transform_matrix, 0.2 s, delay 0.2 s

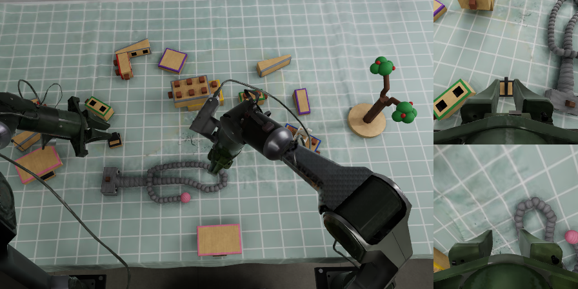R 303 -32 66, 9 15 -98, -87 49 -1, 35. L 367 244 71, 16 -63 -76, -97 -24 0, 20. Camera 3 -12 856, 38 -1 -93, -3 -100 0
right matrix: -0.481 -0.872 0.092 0.303 -0.858 0.490 0.152 -0.032 -0.178 -0.005 -0.984 0.066; gripper: 0.035
left matrix: 0.187 -0.970 0.156 0.367 -0.740 -0.243 -0.627 0.244 0.646 0.001 -0.763 0.071; gripper: 0.020

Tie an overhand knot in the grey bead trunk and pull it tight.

right matrix: -0.365 -0.929 0.068 0.260 -0.915 0.371 0.160 -0.001 -0.174 -0.004 -0.985 0.057
left matrix: 0.187 -0.970 0.156 0.367 -0.740 -0.244 -0.627 0.244 0.646 0.002 -0.763 0.071; gripper: 0.019
